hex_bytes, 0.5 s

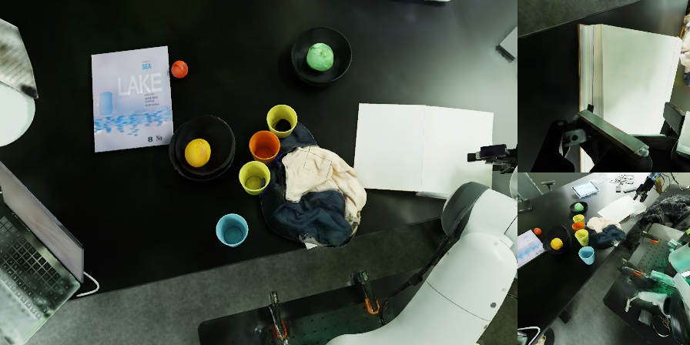R 557 1338 445, -68 72 10, -72 -69 6, 88. Camera 1384, 0 95 30, 100 0 0

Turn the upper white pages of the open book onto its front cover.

80195C67176A7FD8019C7
